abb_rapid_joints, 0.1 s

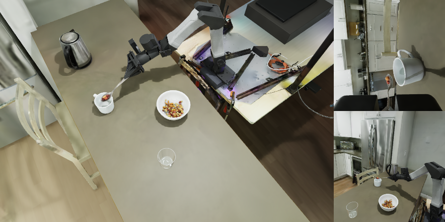R joints -28 103 56 28 -16 81, 484 -155 155, 93 -18 -31, -32 1 -95, 1. Camera 772 551 1094, -30 -40 -86, -80 60 0
MoveAbsJ [-27.8,103.1,55.6,28.4,-16.1,81.5], vmax, fine, tool0;
g_MoveTo 0.6;

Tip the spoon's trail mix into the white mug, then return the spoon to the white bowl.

MoveAbsJ [-26.4,105.9,57.4,31.9,-11.6,83.1], vmax, fine, tool0;
g_MoveTo 0.0;
